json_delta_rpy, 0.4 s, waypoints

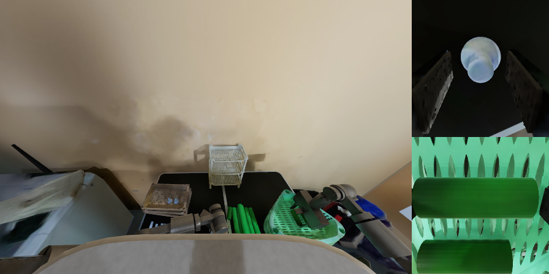R 372 -578 126, 9 0 -100, 100 0 9, 93. L 323 -48 31, 0 0 -100, -54 -84 0, 40. Base. Camera 54 -2 947, 83 0 -56, 0 -100 0

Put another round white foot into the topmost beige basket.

{"right": {"position": {"x": -1.2, "y": 2.1, "z": 22.3}, "rotation": {"roll": 0.0, "pitch": 0.1, "yaw": 0.3}, "grip": 0.98}, "left": {"position": {"x": 0.0, "y": -0.4, "z": 0.1}, "rotation": {"roll": 0.1, "pitch": 0.1, "yaw": 0.0}, "grip": 0.00}}
